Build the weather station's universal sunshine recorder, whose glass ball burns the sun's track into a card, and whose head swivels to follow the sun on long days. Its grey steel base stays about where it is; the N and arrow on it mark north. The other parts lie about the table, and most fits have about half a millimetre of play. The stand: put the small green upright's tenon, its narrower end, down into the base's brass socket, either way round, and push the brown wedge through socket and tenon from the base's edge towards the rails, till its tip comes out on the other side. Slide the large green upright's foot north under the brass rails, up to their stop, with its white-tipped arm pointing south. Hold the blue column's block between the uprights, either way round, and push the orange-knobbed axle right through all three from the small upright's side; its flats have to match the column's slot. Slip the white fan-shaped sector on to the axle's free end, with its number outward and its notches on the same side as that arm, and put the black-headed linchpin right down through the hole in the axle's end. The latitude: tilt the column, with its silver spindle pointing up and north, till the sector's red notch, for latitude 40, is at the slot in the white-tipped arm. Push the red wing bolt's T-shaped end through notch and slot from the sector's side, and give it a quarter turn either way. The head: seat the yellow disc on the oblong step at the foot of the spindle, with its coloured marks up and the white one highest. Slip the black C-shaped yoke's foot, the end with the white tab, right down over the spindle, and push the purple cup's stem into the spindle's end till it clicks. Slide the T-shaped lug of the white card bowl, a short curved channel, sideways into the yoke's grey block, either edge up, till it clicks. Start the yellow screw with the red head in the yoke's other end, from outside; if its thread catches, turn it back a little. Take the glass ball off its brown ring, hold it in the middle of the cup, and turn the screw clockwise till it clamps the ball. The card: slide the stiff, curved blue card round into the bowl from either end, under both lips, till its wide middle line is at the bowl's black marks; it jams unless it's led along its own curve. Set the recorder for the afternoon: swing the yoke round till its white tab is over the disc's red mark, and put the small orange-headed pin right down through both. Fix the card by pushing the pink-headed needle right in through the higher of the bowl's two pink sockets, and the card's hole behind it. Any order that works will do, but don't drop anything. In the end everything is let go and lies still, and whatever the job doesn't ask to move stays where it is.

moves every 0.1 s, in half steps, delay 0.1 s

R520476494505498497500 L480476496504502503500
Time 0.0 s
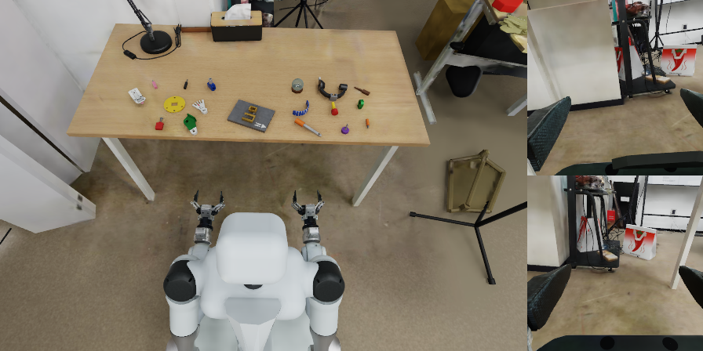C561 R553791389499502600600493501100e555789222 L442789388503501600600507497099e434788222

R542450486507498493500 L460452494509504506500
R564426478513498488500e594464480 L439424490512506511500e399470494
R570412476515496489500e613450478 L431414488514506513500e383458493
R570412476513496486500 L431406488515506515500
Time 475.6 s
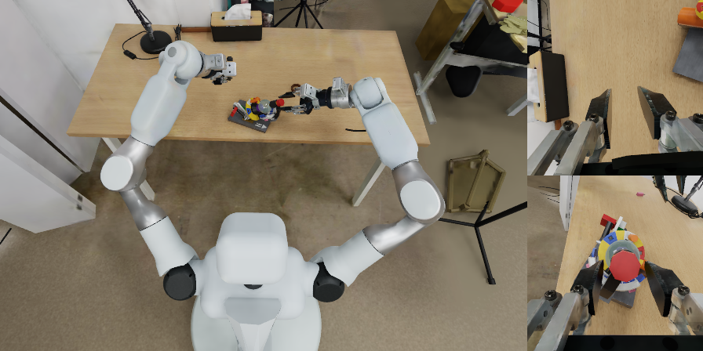C561 R515689423414542527512465593042e606669317 L474686453536571561503564423025e402679344

L520508453486512489500
L530508441483516484500
L525506446485514485500
L527508448486514487500e484492480
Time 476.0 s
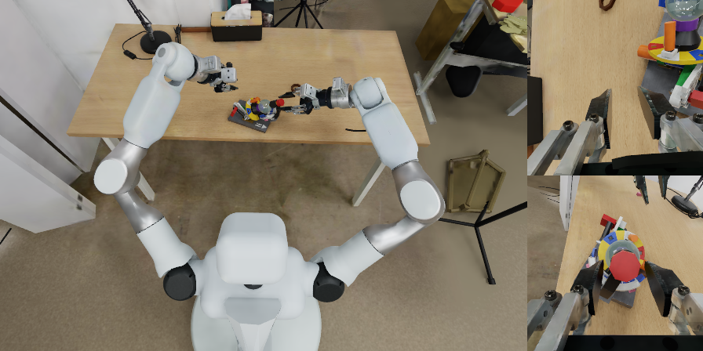C561 R515689423414542527512465593042e606669317 L479687442549572549502555416025e398679341

L529508447486514487500e486486479
L519506457488510489500
L517506467489508492500
L518514481493506494500
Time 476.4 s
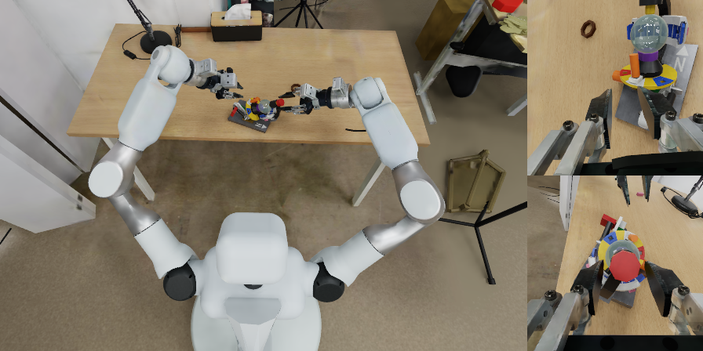C561 R515689423414542527512465593042e606669317 L484688433560571537499547412025e396678339

L520518492e502486490
L517520497e502482488
L510516500500500502500
L515512497
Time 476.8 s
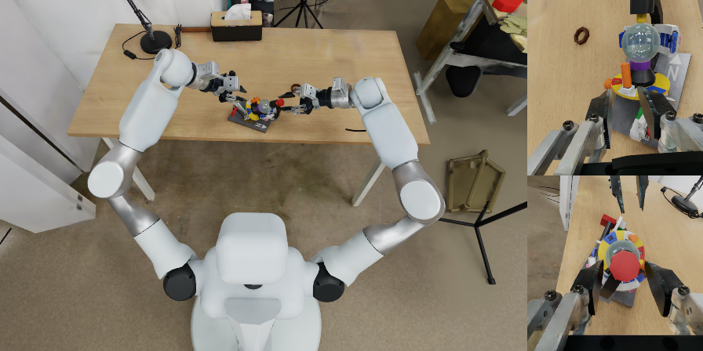C561 R515689423414542527512465593042e606669317 L487690431562570535499545411025e396677338

L515514497498502500500
L515516497496504499500e507488495
L513514498e507484493
L502508502
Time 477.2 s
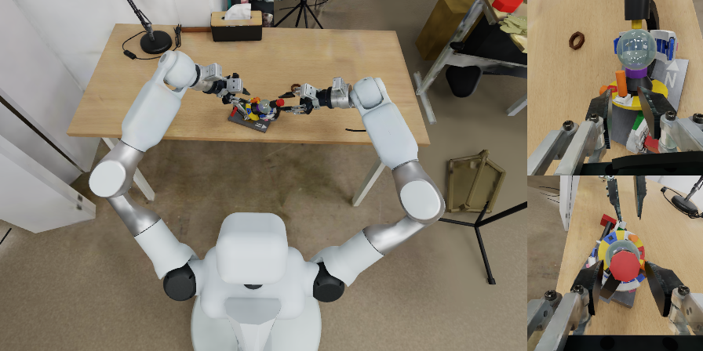C561 R515689423414542527512465593042e606669317 L490693431563570532497544410025e396676338

hold
hold
hold
R489508504502498500500 L506506501502496498500
R482514507504496501500 L510510502506492499500
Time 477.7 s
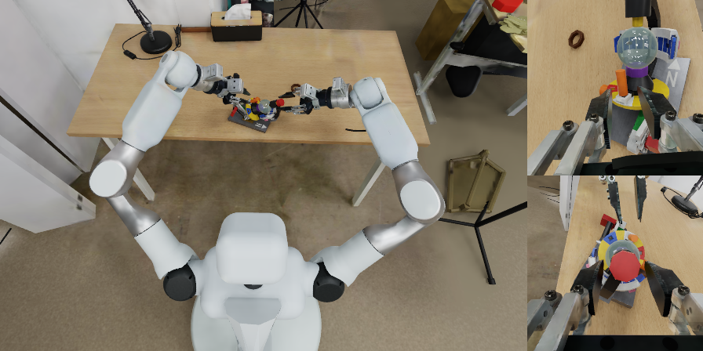C561 R515689423414542527512465593042e606669317 L490693431563570533498544410025e397675337

R478518506 L511512498506494501500
R479512504 L513512497504496501500
R483508503502498500500 L512512500504494499500e495488487
R485506501 L512512500504494499500e495486483
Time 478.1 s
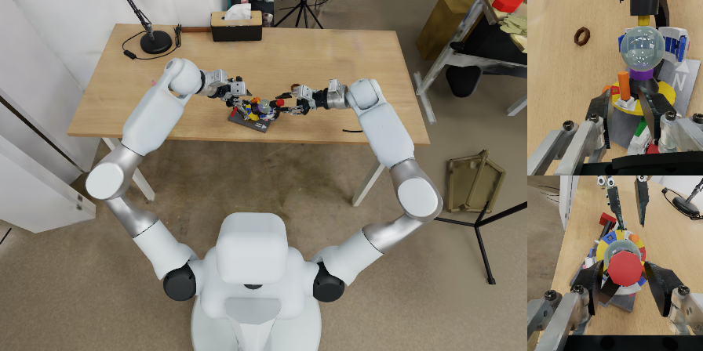C561 R512691424413542527511463592042e605669319 L492695432562568539503548412025e394676336

R490506500 L504510499
R492502498 L504510501
R492502498 L505510505
R494502499 L507512504
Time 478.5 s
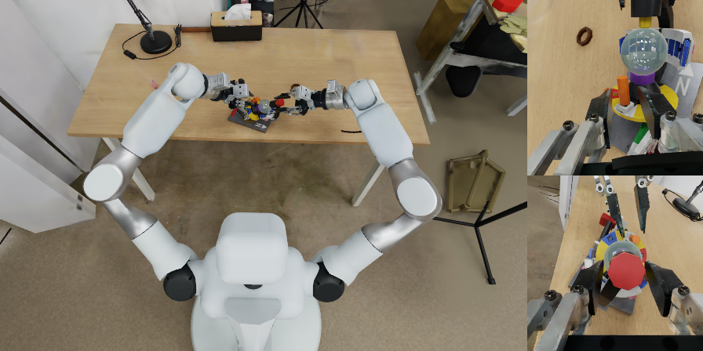C561 R511692424413541527511463592042e605669319 L494696433561567542505550413025e394674334

R496500499 L506510501500500502475e507488495
L504506499500500502475e506488493
L502502498502500500485
L500500500500500500491
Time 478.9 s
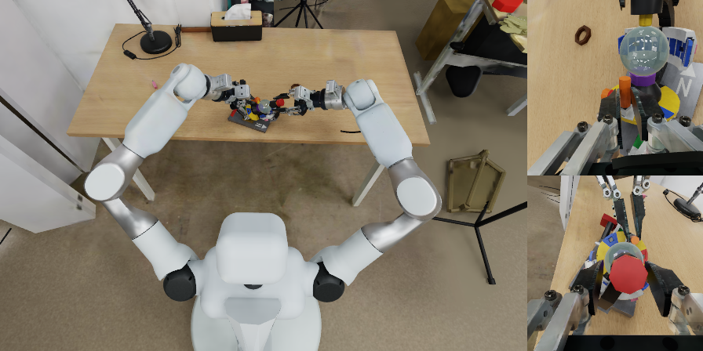C561 R511692424413541527511463592042e605669319 L494698433560568542505550413010e395673334

L500502498500500500491
L500500500500500500491
R500500502500500500473
R500500500500500500473
